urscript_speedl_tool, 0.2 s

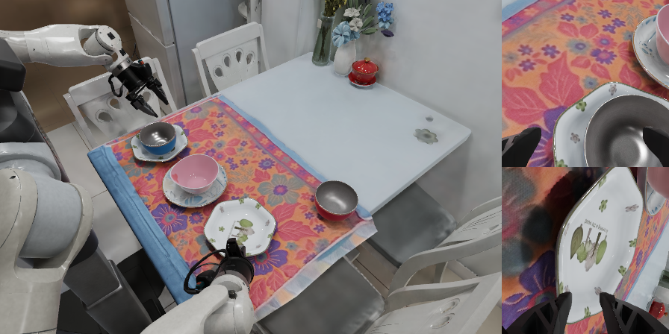R -16 754 392, 12 61 78, -13 -77 62, 25. L -311 693 899, 58 78 -24, -25 -11 -96, 79. Camera 832, 0 74 67, 100 0 0

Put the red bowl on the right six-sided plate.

speedl(in_tool([-0.009, 0.038, -0.030, 0.00, 0.00, 0.00]), a=5) # right
rq_move(177) # right
speedl(in_tool([0.000, 0.000, 0.000, 0.00, 0.00, 0.00]), a=5) # left
rq_move(8) # left
